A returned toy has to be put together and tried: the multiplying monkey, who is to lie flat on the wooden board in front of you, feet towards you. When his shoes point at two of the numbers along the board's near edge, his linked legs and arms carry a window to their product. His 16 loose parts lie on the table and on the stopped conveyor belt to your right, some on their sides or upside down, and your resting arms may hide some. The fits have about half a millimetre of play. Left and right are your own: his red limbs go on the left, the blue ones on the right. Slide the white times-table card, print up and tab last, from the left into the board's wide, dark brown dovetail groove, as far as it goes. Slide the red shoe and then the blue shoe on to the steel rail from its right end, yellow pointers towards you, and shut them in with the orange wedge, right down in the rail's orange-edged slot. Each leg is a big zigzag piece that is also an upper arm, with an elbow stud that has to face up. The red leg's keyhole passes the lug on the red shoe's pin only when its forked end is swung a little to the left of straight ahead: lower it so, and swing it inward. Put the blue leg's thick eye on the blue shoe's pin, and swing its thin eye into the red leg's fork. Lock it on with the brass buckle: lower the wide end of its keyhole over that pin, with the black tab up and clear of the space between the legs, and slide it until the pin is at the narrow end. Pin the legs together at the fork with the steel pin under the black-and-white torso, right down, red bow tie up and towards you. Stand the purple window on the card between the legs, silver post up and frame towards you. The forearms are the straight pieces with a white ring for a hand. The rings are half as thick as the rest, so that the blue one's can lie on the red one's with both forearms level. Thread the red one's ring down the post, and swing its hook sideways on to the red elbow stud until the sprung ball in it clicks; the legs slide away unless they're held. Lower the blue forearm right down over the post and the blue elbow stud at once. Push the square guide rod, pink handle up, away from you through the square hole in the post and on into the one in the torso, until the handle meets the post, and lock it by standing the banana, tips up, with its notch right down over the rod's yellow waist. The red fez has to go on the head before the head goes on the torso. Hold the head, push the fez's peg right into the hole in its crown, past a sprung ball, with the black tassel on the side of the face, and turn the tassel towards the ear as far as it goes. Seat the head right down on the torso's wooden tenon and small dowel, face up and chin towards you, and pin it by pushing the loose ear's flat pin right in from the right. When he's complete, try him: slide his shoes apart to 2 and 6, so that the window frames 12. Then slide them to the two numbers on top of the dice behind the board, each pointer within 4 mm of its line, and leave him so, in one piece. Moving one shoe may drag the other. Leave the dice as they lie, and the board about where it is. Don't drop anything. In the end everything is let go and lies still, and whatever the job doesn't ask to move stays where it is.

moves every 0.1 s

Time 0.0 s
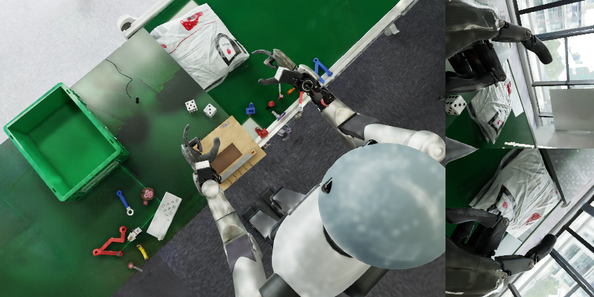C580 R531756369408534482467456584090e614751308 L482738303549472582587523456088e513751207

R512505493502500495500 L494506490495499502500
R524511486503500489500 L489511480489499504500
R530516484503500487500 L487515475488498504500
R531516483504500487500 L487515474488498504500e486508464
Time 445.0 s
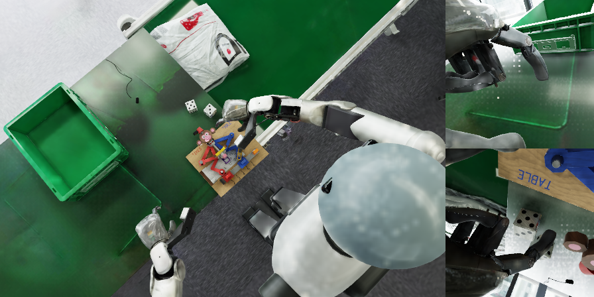C580 R505793323481597486402483513081e595740318 L446772236501597525566518427056e461713146

R500499503
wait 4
R498500497
R497500494
R496500492
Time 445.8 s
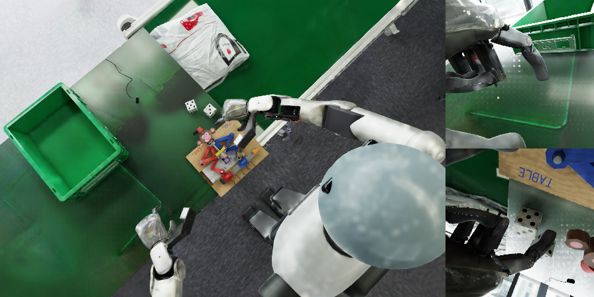C580 R504793323481597486402483513081e595740318 L446772236501597525566518427056e461713146

R497501491
R497501491
R496501493
R496501494
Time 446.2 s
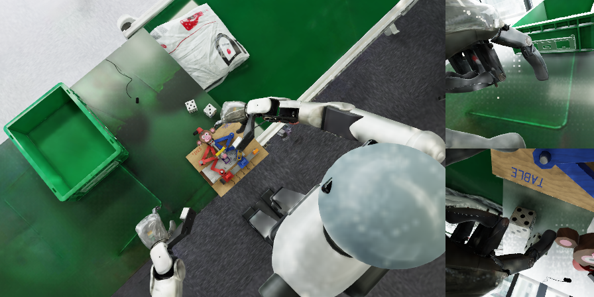C580 R503793321481597486402483513081e594740317 L446772236501597525566518427056e461713146

R497500496
R498500496
R499500496
R499500496
R499500496
R499500496
R499500496
R499500497
R499500497
R500500497
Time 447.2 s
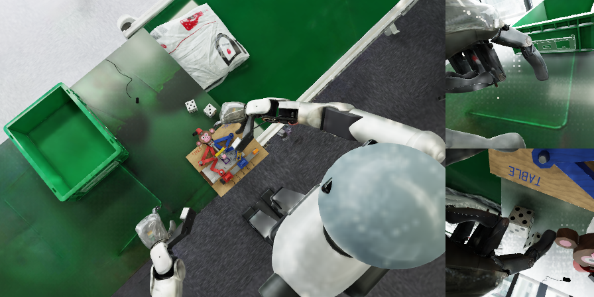C580 R503793320481597486402483513082e593740317 L446772236501597525566518427056e461713146

hold
hold
hold
hold
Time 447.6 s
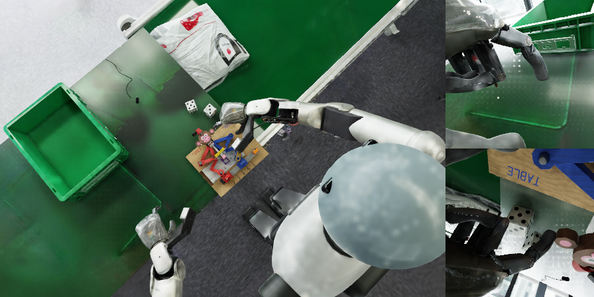C580 R503793320481597486402482513082e594740317 L446772236501597525566518427056e461713146

R503492503 L511495509500502499500
R505484505 L522489517501504498500
R505479508 L528485523502505498500
R503487509 L517491514501503499500
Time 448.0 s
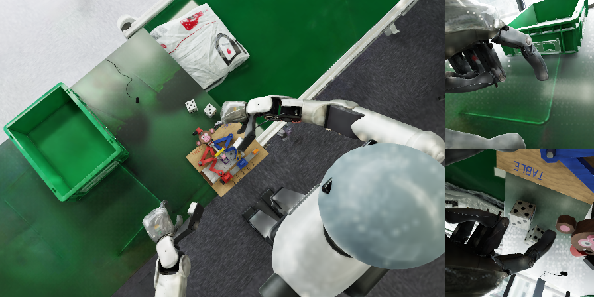C580 R504787319481597485402483512082e598740319 L453769241505597525563516424056e461715148

R513490513501505500500 L518496515502503499500
R523488517501508500500 L524499519501504499500
R530490520501509500500 L531498524502505498500
R521496514501507499500 L519498516502503499500e508518508
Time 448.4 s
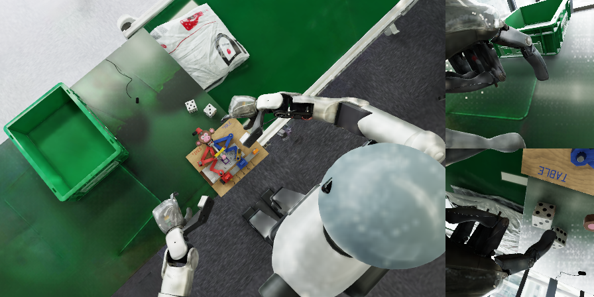C580 R511783323480597487403483520082e607742322 L462768248507596526559517421056e462721152

R523499515501507499500 L520499516502504498496e510520509
R529497517500509500500 L526502519501504497500
R535500521501511499500 L531501523502505497500
R524502515501507499500 L520499515502503499500
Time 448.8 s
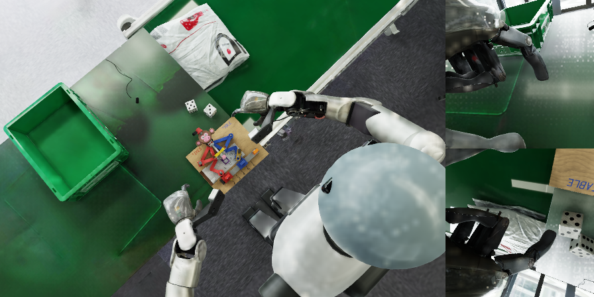C580 R522782328479597489406483529082e618744323 L472769255511596527555516418056e466729158

R524501514500507499500 L520500515501503499489
R529498517500509500500 L525502520501504499489e516523516
R536499520501510499500 L530503524502505498500e520528520
R524501514501507499500 L520503514501503497500
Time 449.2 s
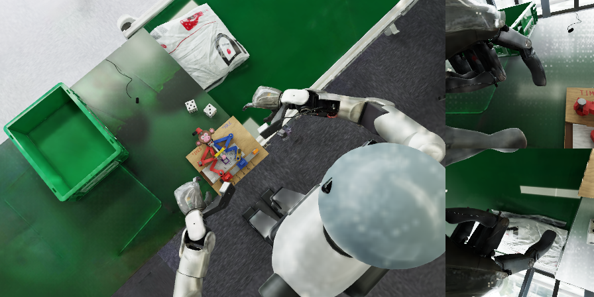C580 R532781332478597491409483539082e629744322 L481770262514595527551517416046e471736164

R524501514501507499495 L519503514501503498488
R529498517501509500495 L524505519501504498488
R536498521501511499500 L530506523502505498500e524523521
R524500514501507499500 L518503515501503499500e523519512
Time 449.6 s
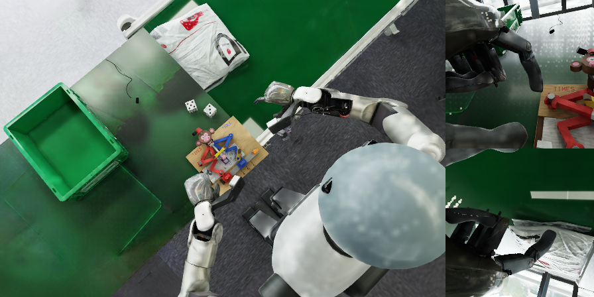C580 R542780337477597493414483548082e639744321 L490771269517595528546517413033e476742170

R524500513501506499500 L519505513501502497482
R530498517501509500500 L522506517501503498482
R536499520501511499500e530494492 L528507520501504498494
R523500512501506499500 L516503513e521512511
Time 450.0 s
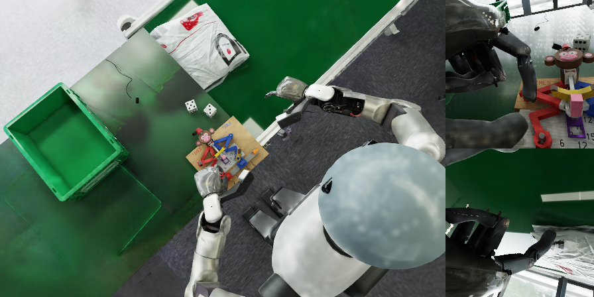C580 R552779342477597496419483557082e648742319 L498774275520594528543517411014e482747176

R523500511500506499488 L516508512501503499493e524513510
R530497516501509500488 L522517515501503497493
R534499519501510499500 L525518517501504497500
R524500512501506499500 L516512511
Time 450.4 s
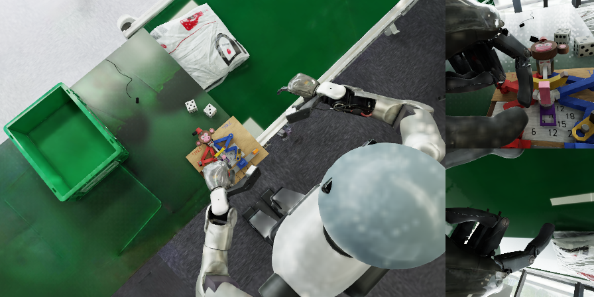C580 R562779346476597498425483564069e656739317 L506780280524593528540517410004e490751181

R519499511501505499492 L510511509500501500496e515506508
R518498511501506499492 L509513508500501500500e516506507
R518499511501506499500 L511514506
R515499509501504500500 L507511505500501499500
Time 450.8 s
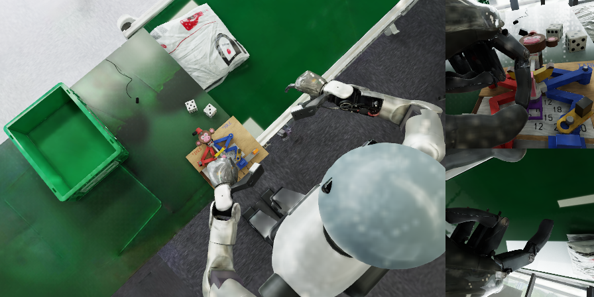C580 R569778349476597499430483569061e661737316 L509785283524593528538517409000e495752184

R513499509501504500500 L507509504
R510498507501503499500e505501494 L505507504
R508498507501503499500e503502494 L504505504501501500500
R506499505 L503504503
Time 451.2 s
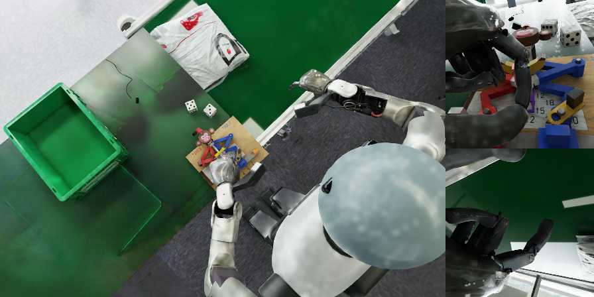C580 R572778350477597500432484571061e663737315 L511788284525593528538517409000e496752185

R506499505 L503504503
R507498506501502500500 L503504503
R507498507501503500500 L503504503500501499500
R505498506 L502502502
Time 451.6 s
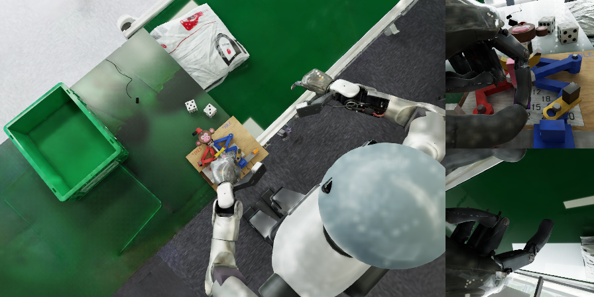C580 R574778351477597500433484572061e664736314 L512790285526593528537517409000e497753186

R503498505 L501500502e505501501
R502498505 L501499502e505501501
R501498505
R501498505
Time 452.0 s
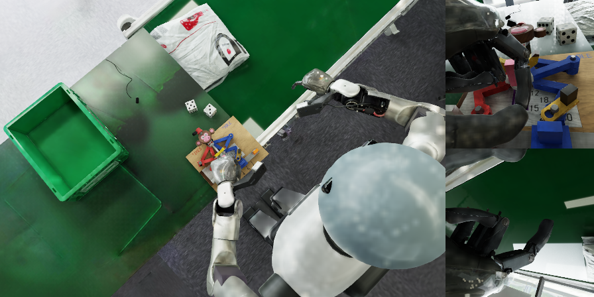C580 R574778351477597501433483573061e664736314 L512789285526592528537517409000e498753186

R501498503
R500499503
R500499501
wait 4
L500510500
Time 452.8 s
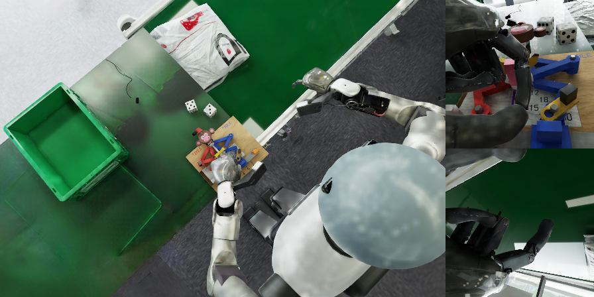C580 R574778352477597502434483573061e664736314 L512790285526592528537517409000e498753186

L500519501
L503519502
L504515504
L507507507
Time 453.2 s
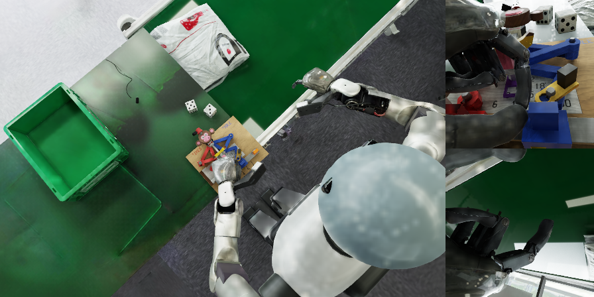C580 R575778352477597502434483573061e664736314 L513797286526593527537517409000e500753189

L508501509
L510498510
L511498510
L510498510
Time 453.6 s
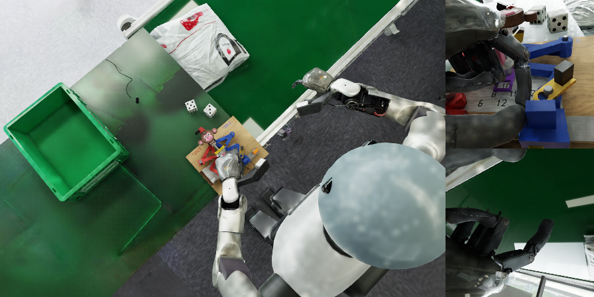C580 R575778352477597502434483573061e664736314 L517798290526593527537516409000e502753192

L509498509
L507498507
L504498505
L503499504
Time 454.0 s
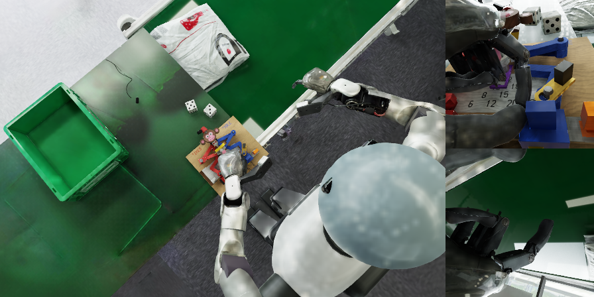C580 R575778352477597502434483573061e664736314 L519797292526593527537517409000e504753194

L504499505
L505498505
L505498505
L505499505
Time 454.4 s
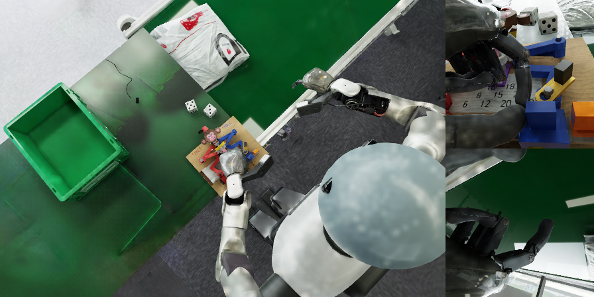C580 R575778352477597502434483573061e664736314 L520797293526593527537517409000e505753195

L503499504
L501498502
L501498501
L501498501
L500498501
L500498501
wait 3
L497483496
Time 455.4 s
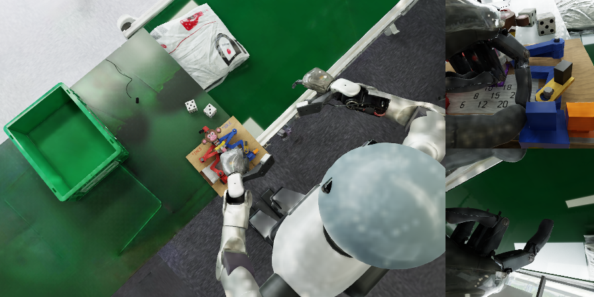C580 R575778352477597502434483573061e664736314 L521796293526593527537517408000e504753195

L494467492
L487478480
L483495470
L482505464
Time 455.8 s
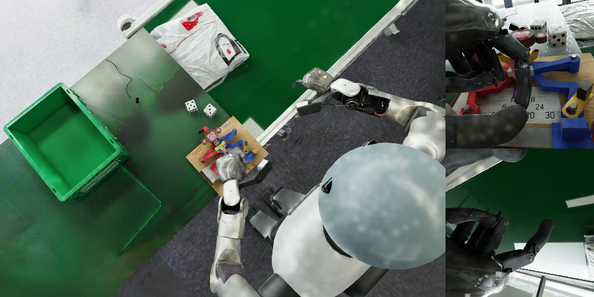C580 R575778352477597502434483573061e664736314 L516788286526592529536518409000e500753187

L489504476
L486504477
L481502473
L477505470
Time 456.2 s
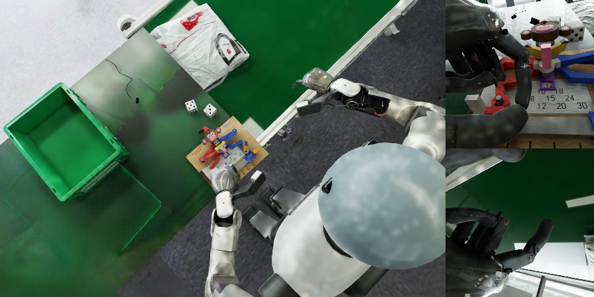C580 R575778352477597502434483573061e664736314 L510788276526592528536518409000e496752177

L485504479
L484503490
L482502496
L480503498e496498498
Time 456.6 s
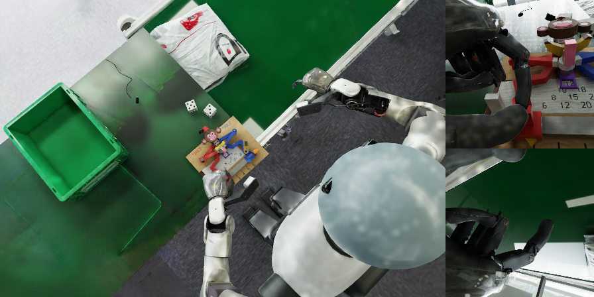C580 R575778352477597502434483573061e664736314 L504788272526592528536517408000e492751173

L483503498
L487503498
L489503498
L490502499
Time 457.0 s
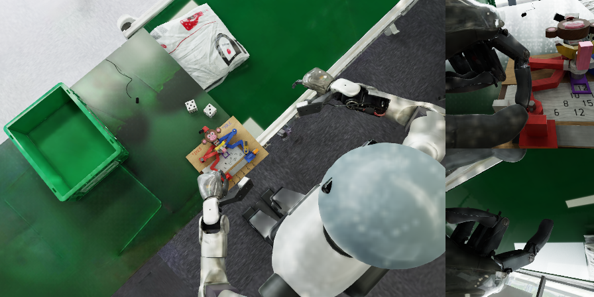C580 R575778352477597502434483573061e664736314 L499789272526592528536517408000e491750173

L491502499
L492502499
L492502498
L492501498
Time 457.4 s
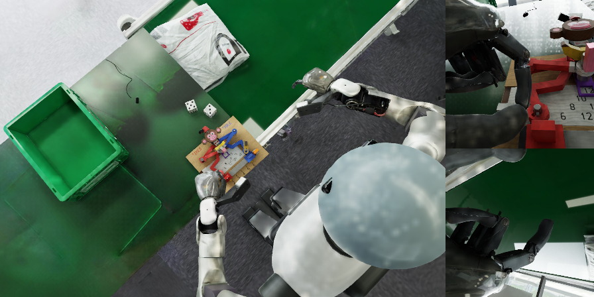C580 R575778352477597502434483573061e664736314 L497789272526592528536517408000e490750173

L494501499
L496502499
L497502499
L498502499
L498502499
L498502499
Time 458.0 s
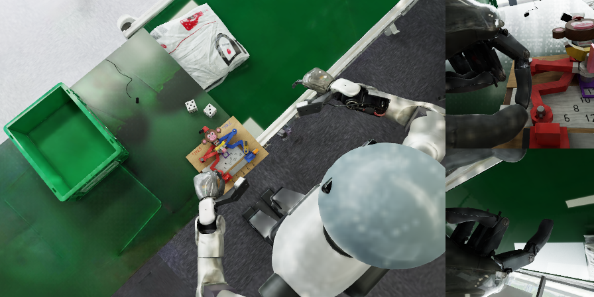C580 R575778352477597502434483573061e664736314 L496789271526592528537517409000e489750172

L498501499
hold
hold
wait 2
L501508500
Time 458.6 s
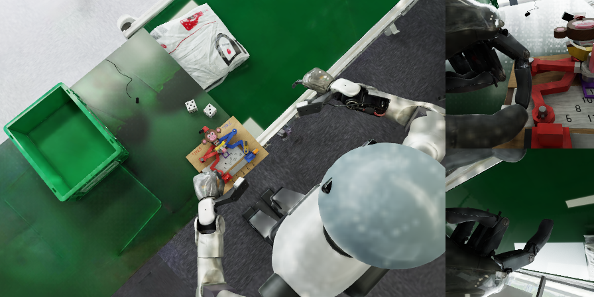C580 R575778352477597502434483573061e664736314 L495790271526592528537517409000e490750173

L501514500
L502512500
L503509501
L503509501
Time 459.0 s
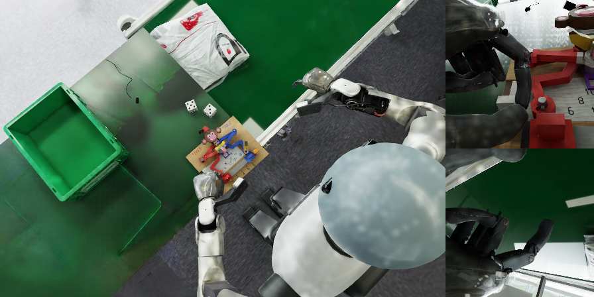C580 R575778352477597502434483573061e664736314 L495794271526592528537517409000e490750173

L503508501
L502507501
L502505501
L503503503
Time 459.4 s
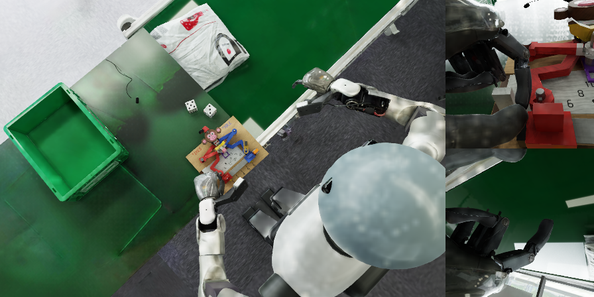C580 R575778352477597502434483573061e664736314 L496797271526592528537517409000e491751174

L505501505
L506499505
L504499503
L502499502
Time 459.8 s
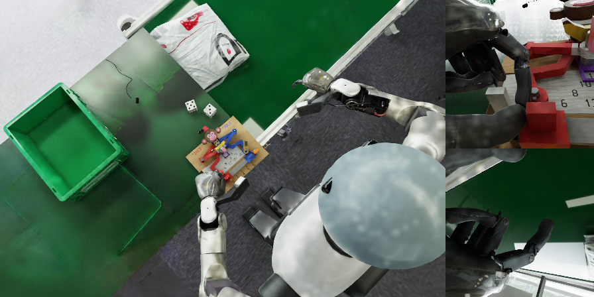C580 R575778352477597502434483573061e664736314 L497797273526593528537517409000e492751175

L502499502
L502499501
L502499501
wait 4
R488504492499497500500 L499489499
R476507484497494499500 L497479497
R468507480496492500500 L493475495
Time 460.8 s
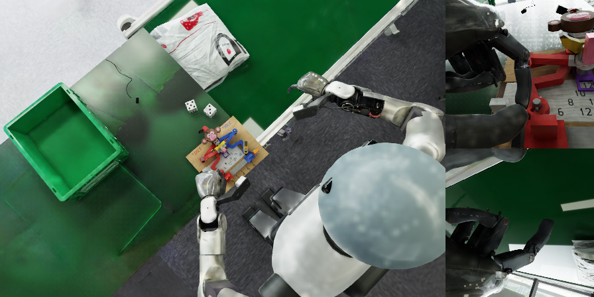C580 R569780347479598497429486569061e660738315 L497791272527592528536517408000e491750174

R477502489498495501500 L493486495
R478502488498495501500 L485492490499497502500
R473505484497493500500 L476492483498494503500
R468506480496492500500 L471491479498493503500
